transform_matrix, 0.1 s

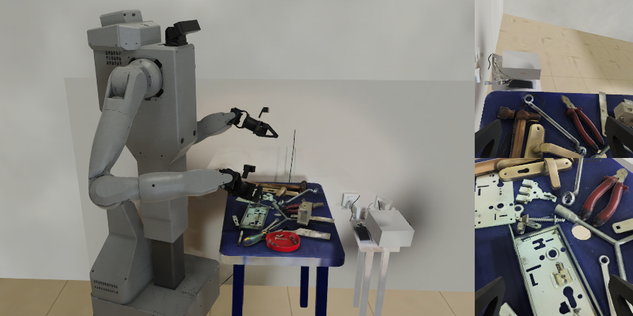R 458 -83 119, 19 77 -61, 97 -24 1, 89. L 453 254 278, 93 3 -36, 14 -95 29, 89. Camera 984 -1643 882, -33 88 -34, 94 35 0
right matrix: 0.137 0.972 0.192 0.458 0.593 -0.236 0.770 -0.083 0.794 0.009 -0.608 0.119; gripper: 0.089
left matrix: 0.332 0.138 0.933 0.453 0.318 -0.948 0.027 0.254 0.888 0.287 -0.358 0.278; gripper: 0.089

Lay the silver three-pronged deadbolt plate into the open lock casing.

right matrix: 0.042 0.997 0.071 0.467 0.640 -0.082 0.764 -0.065 0.767 0.013 -0.641 0.119
left matrix: 0.332 0.137 0.933 0.453 0.318 -0.948 0.026 0.254 0.888 0.288 -0.358 0.278
